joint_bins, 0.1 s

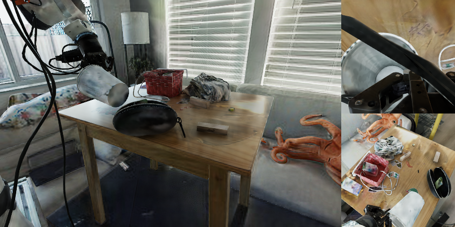R joints 9 4 37 -119 -31 92 142, 396 224 84, 5 -62 -78, 100 7 1, 7. Camera 97 -441 231, 62 68 -38, 73 -68 -2

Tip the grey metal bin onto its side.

129 130 127 128 126 128 129 1
